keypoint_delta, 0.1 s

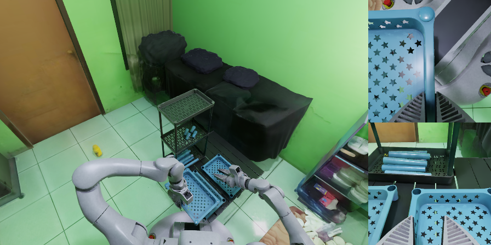R 246 1112 621, -54 59 59, 75 3 66, 40. L 9 1049 387, 11 99 -13, -76 0 -65, 13. Camera 1187, 2 72 70, 100 -2 0

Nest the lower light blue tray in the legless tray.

R488504489496497499503497505 L491490490510500507491500491
